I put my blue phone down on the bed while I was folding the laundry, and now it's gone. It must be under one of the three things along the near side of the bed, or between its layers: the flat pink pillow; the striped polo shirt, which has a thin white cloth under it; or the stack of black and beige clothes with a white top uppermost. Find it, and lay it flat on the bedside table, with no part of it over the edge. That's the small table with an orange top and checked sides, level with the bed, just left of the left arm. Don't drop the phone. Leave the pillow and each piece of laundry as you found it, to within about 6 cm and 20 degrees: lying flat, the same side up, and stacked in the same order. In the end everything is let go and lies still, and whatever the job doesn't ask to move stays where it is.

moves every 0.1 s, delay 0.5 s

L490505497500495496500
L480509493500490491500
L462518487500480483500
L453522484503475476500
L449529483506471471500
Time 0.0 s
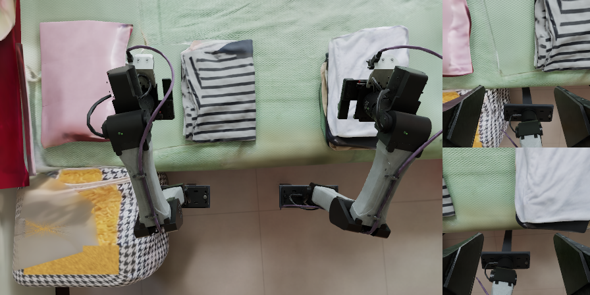C587 R596709295501587550600497502087 L452711300497588548600505497087

L449532485510470469500
L451536489514471469500
L449539493516470470500
L448543496518470470500
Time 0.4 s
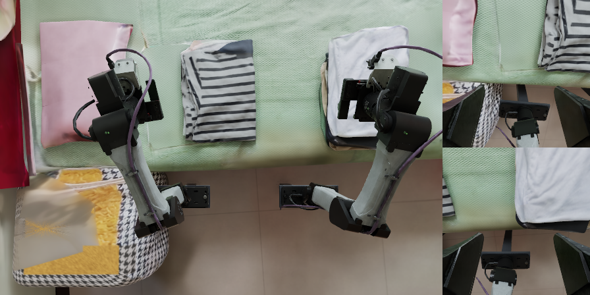C587 R596709295501587550600497502087 L441717296496590543599497515087

L446543498520469471500
L445542498523468473500
L444542498524468475500
L445539498525469478500
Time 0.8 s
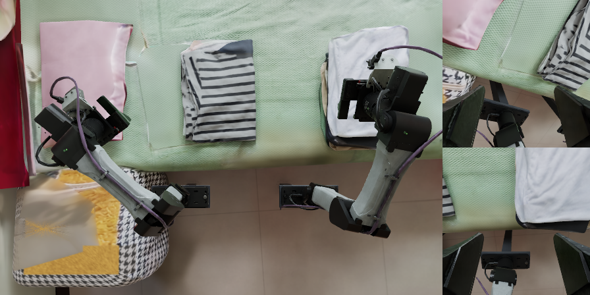C587 R596709295501587550600497502087 L420731284504589545581470551087

L446537499525470480500
L456526502523476485500
L465516504520481489500
L479502507515489493500
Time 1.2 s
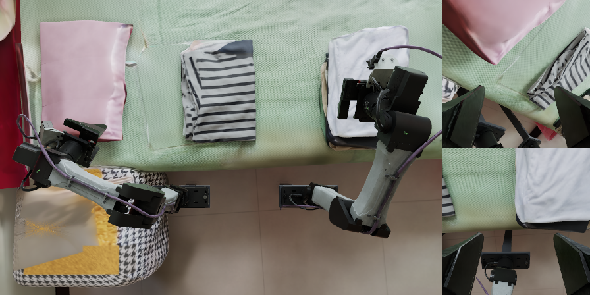C587 R596709295501587550600497502087 L402751277509581558545444570087

L490495508512494496500
L498493507509498496500
L501494505508499496500
L503494504507499495500
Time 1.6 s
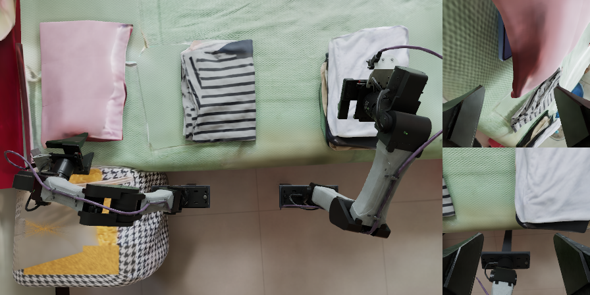C587 R596709295501587550600497502087 L387768273503569572511428569087

L503495504506499495500
L504496503505500495500
L503498502503500496500
L503499501502500497500
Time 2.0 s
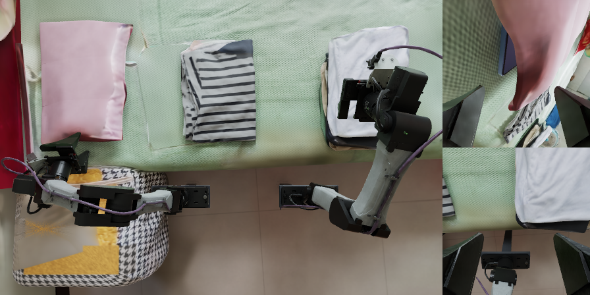C587 R596709295501587550600497502087 L382769274498564576506424564087

L502499500
hold
hold
hold
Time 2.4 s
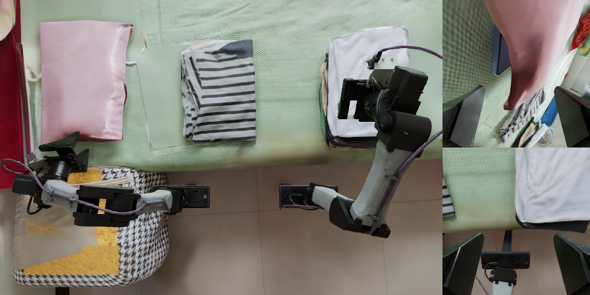C587 R596709295501587550600497502087 L383768275499561579503421561087

L501503508
L501506518
L501508523
L499510526
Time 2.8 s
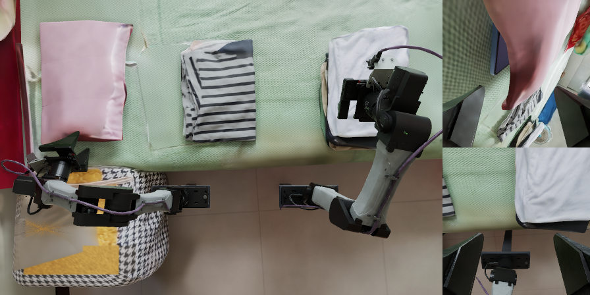C587 R596709295501587550600497502087 L383767275500560580502420560087

L497510524
L495512520498499503500
L494510513498499503460
L494508508498499504460
L494506504497499504460
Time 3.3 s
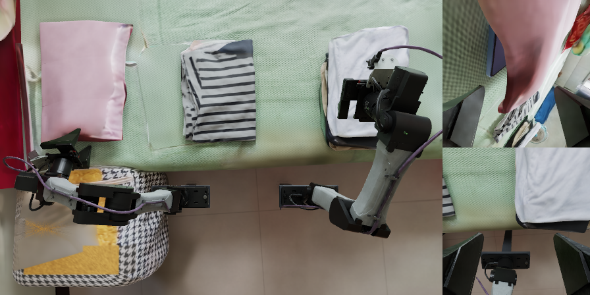C587 R596709295501587550600497502087 L384768279502559581499419559087

L495503505498499504460
L495503505498499504460
L495503505498500504460
L495502504498500503490
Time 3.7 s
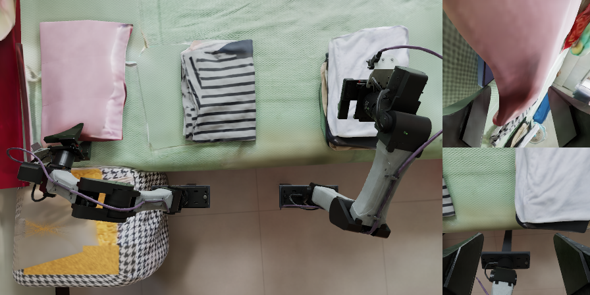C587 R596709295501587550600497502087 L385771284502559581499419559065

L495491504495500503490
L496480503493500502490
L496460504488500502490
L497441504484500501490
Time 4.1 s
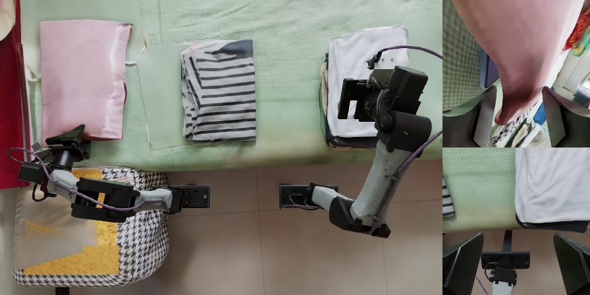C587 R596709295501587550600497502087 L385771284502559581499419559057

L499428505482500501490
L503419506483500501490
L510427504486500499490
L514441499489500497490
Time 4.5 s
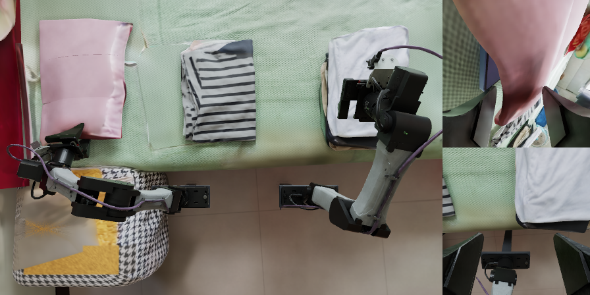C587 R596709295501587550600497502087 L384771285501562578500422562057

L515465492492500496490
L515482490495501495490
L513491490498501495490
L510490492500501496490
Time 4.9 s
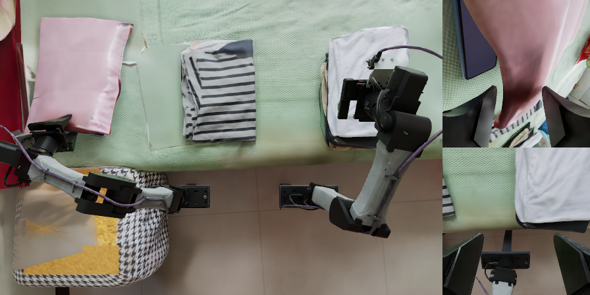C587 R596709295501587550600497502087 L379754289498576565503435576056

L509488493501502497490
L509488495502502497490
L509488495502502497490
L508490496502502498490
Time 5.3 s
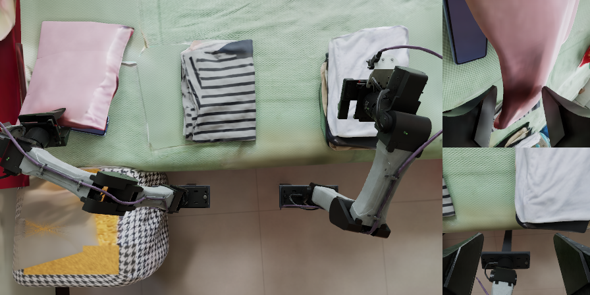C587 R596709295501587550600497502087 L380744290497581558502442581056

L506492497502502498490
L505493499503502499490
L504494501503502500490
L503496503
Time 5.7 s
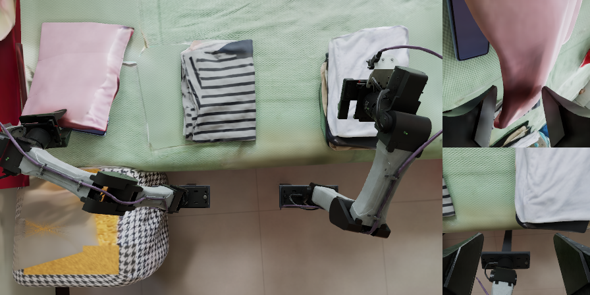C587 R596709295501587550600497502087 L381744289498582557501443582056

L502496503
L502497502
L502497502
L501497502
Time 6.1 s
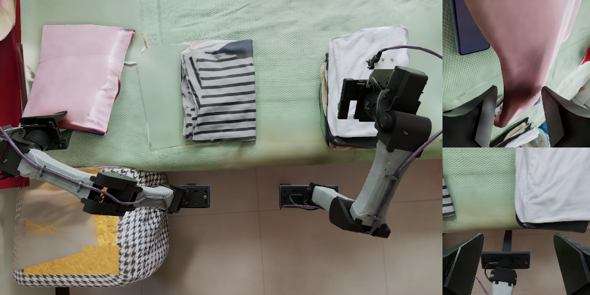C587 R596709295501587550600497502087 L382743288500582557501443582055

L501498502
L501498502
L501498501
hold
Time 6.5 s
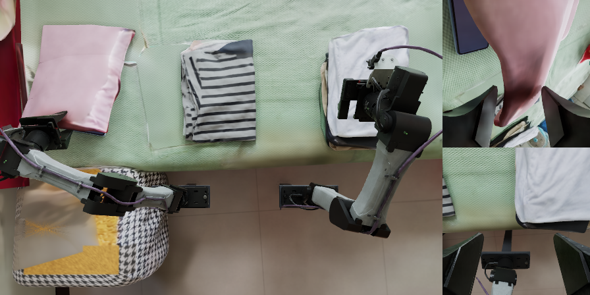C587 R596709295501587550600497502087 L382742288501582558501442582055

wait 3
L499503512501500501490
L499507523502500500490
L498516543504499500490
L497524563506499500490
L494536574509499500490
L488546577512498501490
L482559570513496500490
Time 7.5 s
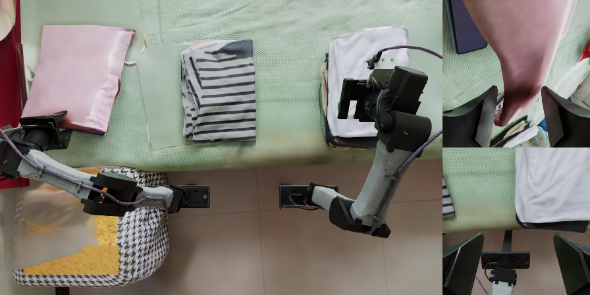C587 R596709295501587550600497502087 L383742288501581559501441581055

L478567564514495500490
L476563552514493502490
L476557543514491503490
L477548531514489504490
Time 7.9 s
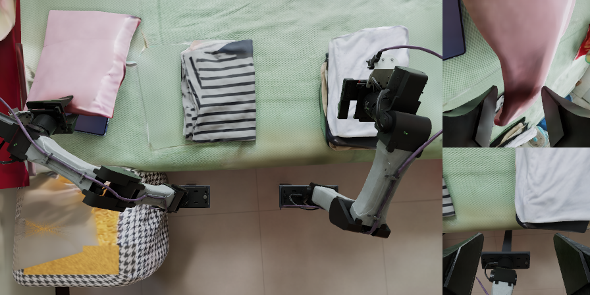C587 R596709295501587550600497502087 L387745303503578563504437577055

L477542523513488504490
L477535518508489505490
L477530514504490504490
L477526512501491504527
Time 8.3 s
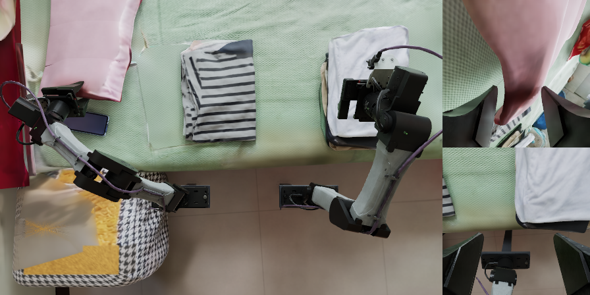C587 R596709295501587550600497502087 L388763317506570571503429570054

L479525510499491503527
L481525508498491503523
L484528506497492501500
L485521495496493501500
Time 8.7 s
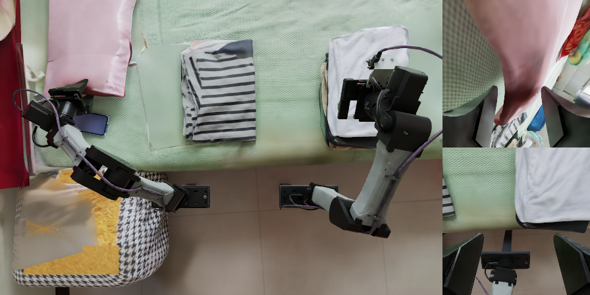C587 R596709295501587550600497502087 L388769322504561579500421561054

L487509484497494503500
L490494471497495504506
L493486461497496504506
L493475459493495511504
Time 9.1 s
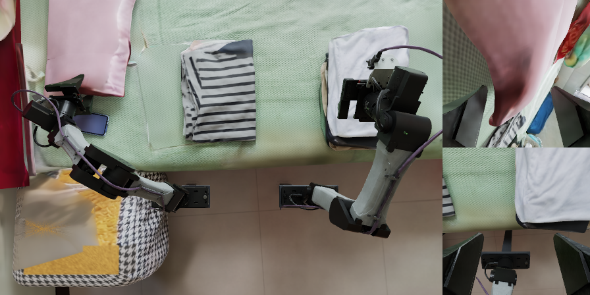C587 R596709295501587550600497502087 L386770323502558581500419558080

L498470464489496516500
L504471467479496526500
L506478465470494532500
L508490461463491538500
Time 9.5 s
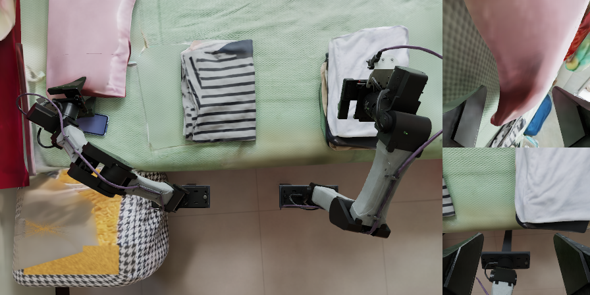C587 R596709295501587550600497502087 L385775321501560580496420560084

L506499456459489541500
L501516450457485542500
L494525446456483543500
L489531446459481543500
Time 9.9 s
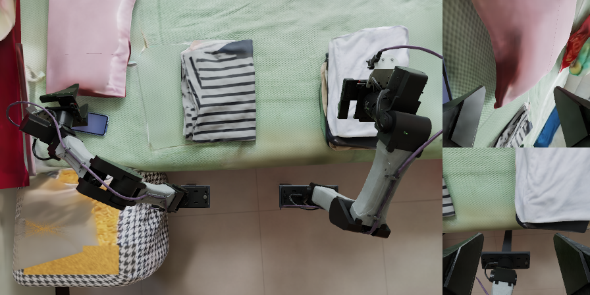C587 R596709295501587550600497502087 L383764313487562577508423563086

L482527449463481544500
L477514456471482540500
L473501464478483536500
L472489474486486528500
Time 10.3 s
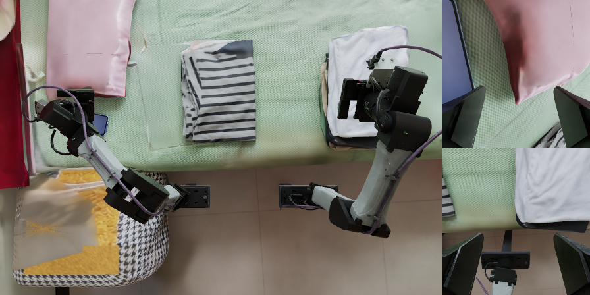C587 R596709295501587550600497502087 L391761306460572557529451582086

L476488479491488520500
L481491481492490513500
L486495481492492509500
L490498482492493507500
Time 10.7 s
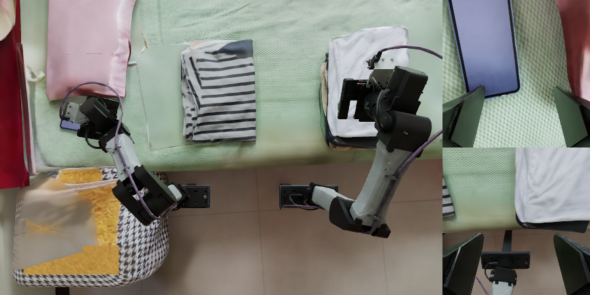C587 R596709295501587550600497502087 L394773296434569530533490594086

L491499482492494506500
L493500484493494505500
L494500487494495504500
L496499490496496503500
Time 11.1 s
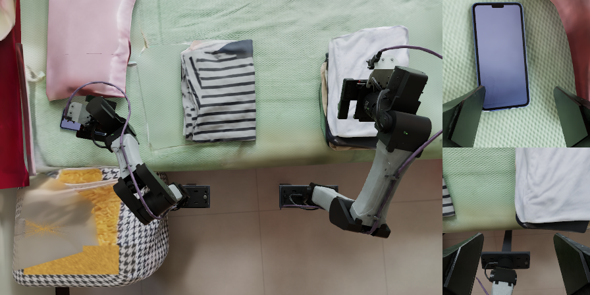C587 R596709295501587550600497502087 L391770295423558524528497596086

L497499494498497501500
L499499497
hold
hold
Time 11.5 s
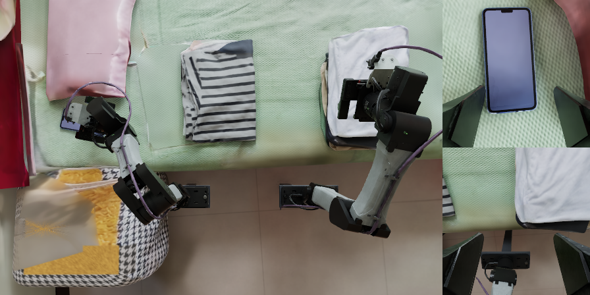C587 R596709295501587550600497502087 L389770292420556520526503597086

hold
hold
L500504501499498503500
L499507501496497508500
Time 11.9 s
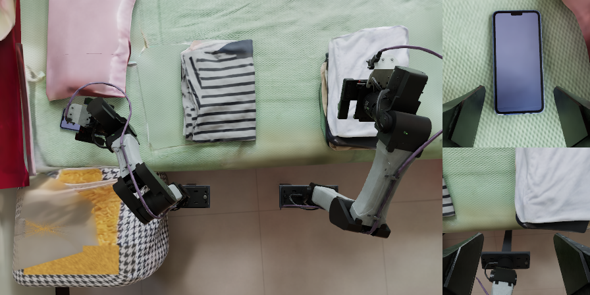C587 R596709295501587550600497502087 L388769290418555516523506597086

L499513500496497508500
L499515501497497508500
L497513500500498506500
L497512502501499505500
L498507503502500504500
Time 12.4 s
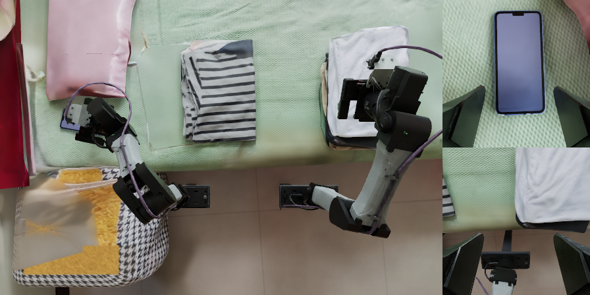C587 R596709295501587550600497502087 L388770290417554514522507597086

L499503502501500503500
L499499503
L500499502
L501500502
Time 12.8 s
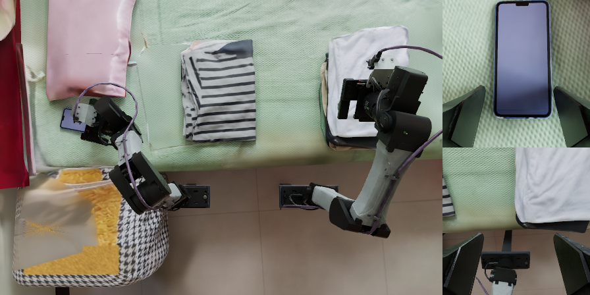C587 R596709295501587550600497502087 L389775290414551510519512597086

hold
hold
hold
hold
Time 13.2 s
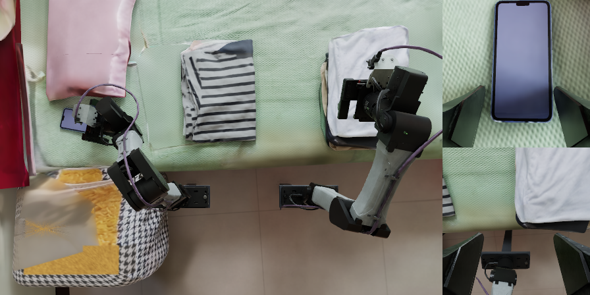C587 R596709295501587550600497502087 L388777290413549510518512598086

hold
hold
L500500500500500500474
L500500500500500500474
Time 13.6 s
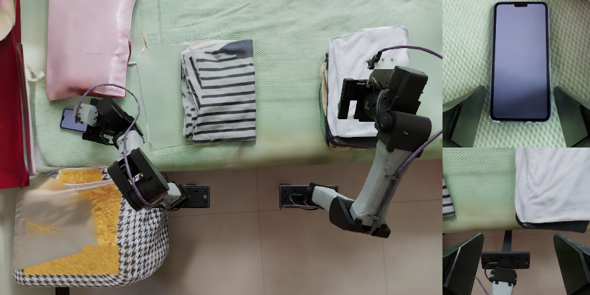C587 R596709295501587550600497502087 L388777290413548510518512598086

L500501499500500500484
L500501499500500500484
L500500499500500500484
L501490499
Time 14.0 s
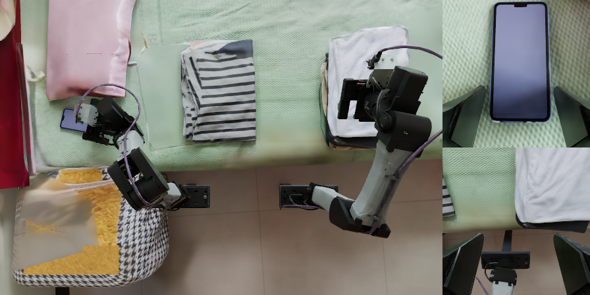C587 R596709295501587550600497502087 L388777290413548511518512598081

L502479499
L502462499
L501446500
L497436504
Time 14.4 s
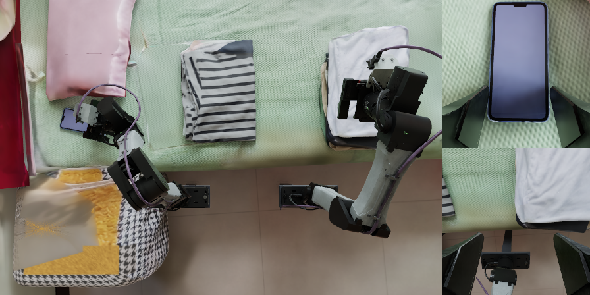C587 R596709295501587550600497502087 L388777290413547511518511598076

L493432508505500503490
L495449506504500502490
L497467503
L498477501
L497478503503500502490
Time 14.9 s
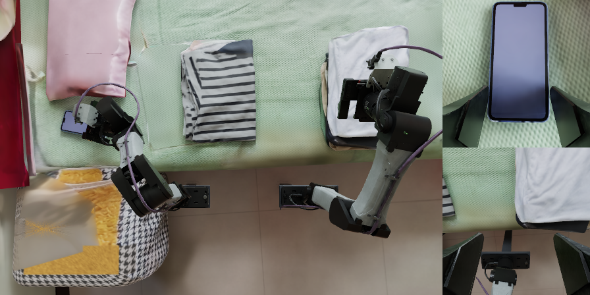C587 R596709295501587550600497502087 L390772288414550509519515597077

L495475505505500503490
L495474507506500504490
L495474507507500504490
L496479506506500503490
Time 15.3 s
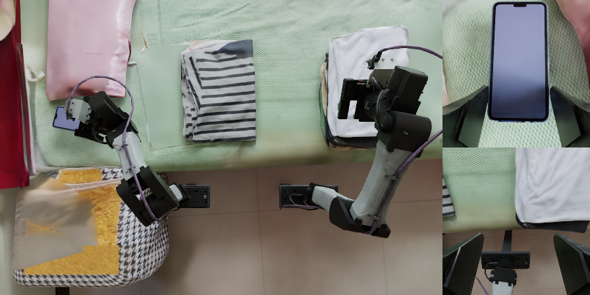C587 R596709295501587550600497502087 L389763289414550509519515597077

L497489504503500502490
L499498502
L501503500
L501504499
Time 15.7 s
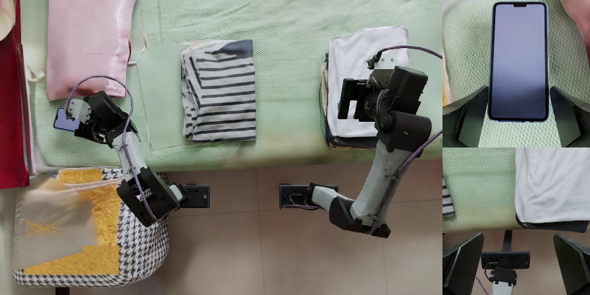C587 R596709295501587550600497502087 L389761289414550509519515597077

L501504500
L500503500
L500503499
L500503499
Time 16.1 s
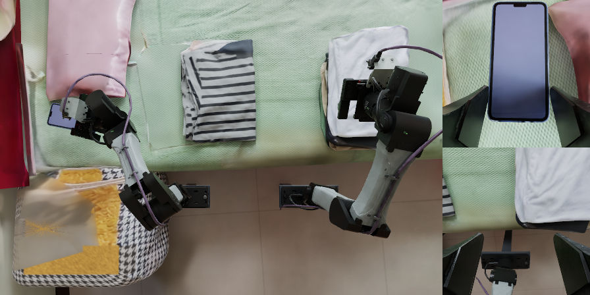C587 R596709295501587550600497502087 L388756291413547511518512598077

L501503500
L501503500
L500503500
L498502487500498498490
L496502476500497497490
L492501452500495495490
L490499431501492494490
L489500418501491494490
L490503417501492494490
L492511419501495494490
L493517422502497494490
L492520426503498496490
L489519431504500499490
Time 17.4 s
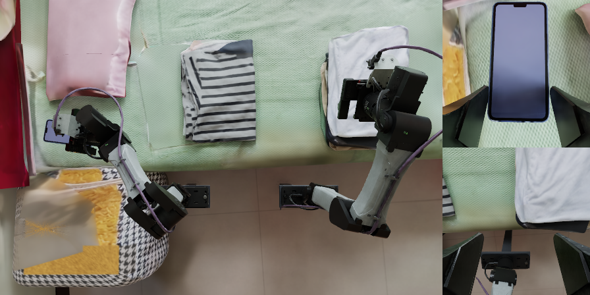C587 R596709295501587550600497502087 L384756275414551504510510599077

L484516439505501504490
L480512444505502508490
L480517461504505508490
L483522474503507508490
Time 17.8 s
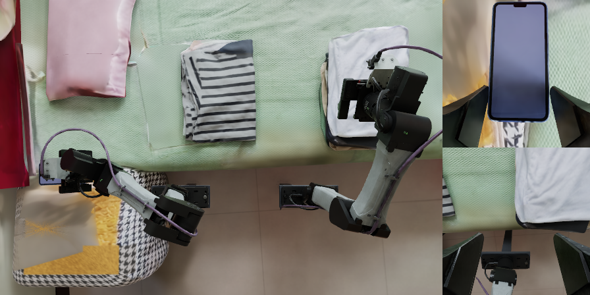C587 R596709295501587550600497502087 L379759243418557490494509599077

L486521491502509508490
L488518499501508509490
L487510503501507509490
L488506504501505509490
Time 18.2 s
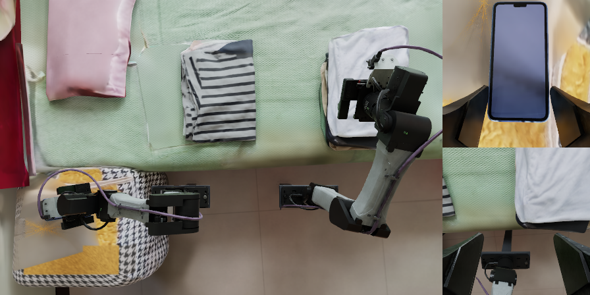C587 R596709295501587550600497502087 L377767217422560483483507598077

L491503505501505507490
L494501505502504506490
L495500505502504505490
L496500504502503505490
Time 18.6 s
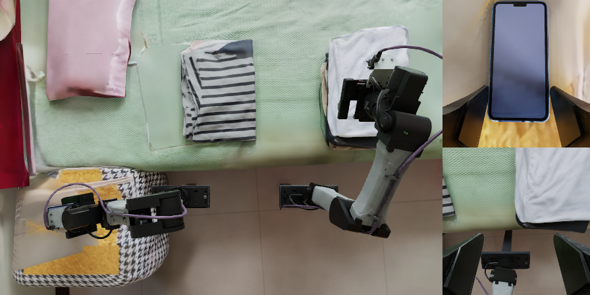C587 R596709295501587550600497502087 L376777211421560485486506599077

L496499503502503504490
L497499503501503504490
L497499503501503504490
L497499503501502503490
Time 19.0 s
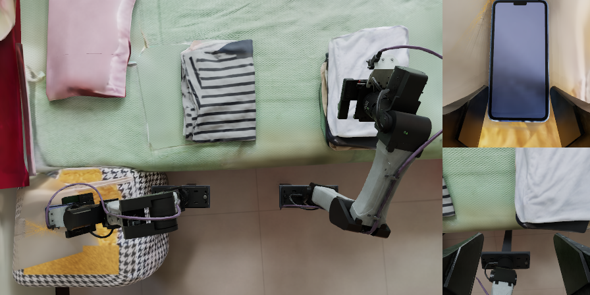C587 R596709295501587550600497502087 L374778211420558486487506599077

L497498502
L498499502
L499499501
hold
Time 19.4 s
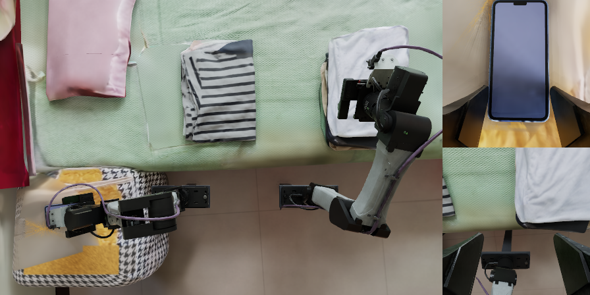C587 R596709295501587550600497502087 L374778212419557488488505599077

hold
hold
hold
L500500499500499500514
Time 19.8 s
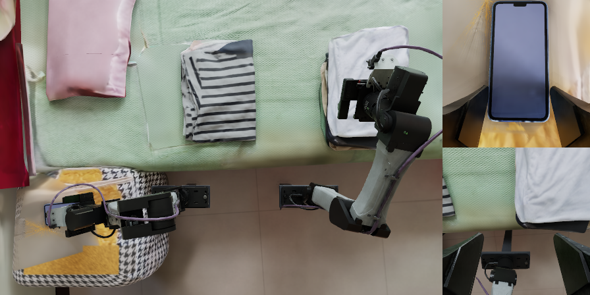C587 R596709295501587550600497502087 L373778212417555490490504599077

L500500499500499500511
L500500499500499500509
L503504499
L505506500500499496500
L505506500500499496500
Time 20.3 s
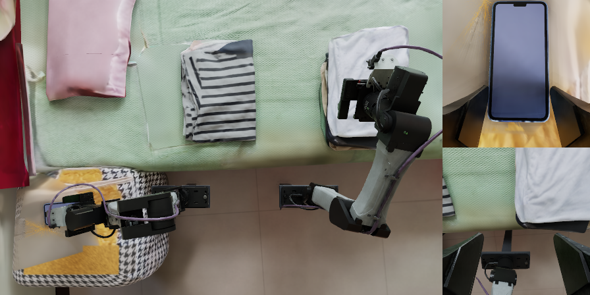C587 R596709295501587550600497502087 L373778213417555490491503600077

L505506500500499496500
L505506500500499496500
L504505500500499497500
L503504500
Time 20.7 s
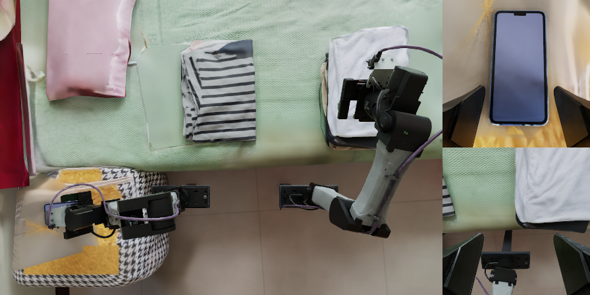C587 R596709295501587550600497502087 L372776212415552490491504600086

L502502500
hold
hold
hold
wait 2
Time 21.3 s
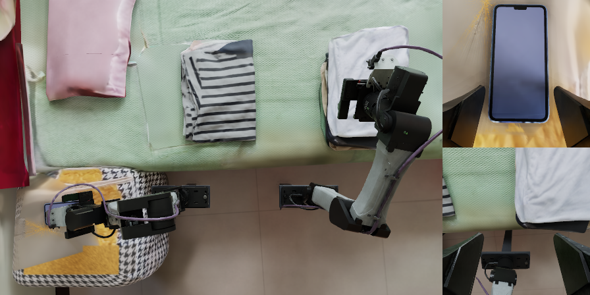C587 R596709295501587550600497502087 L373778212417554490491504599086

L500487501
L500474501
L500463519506505499500
L499456536512509499500
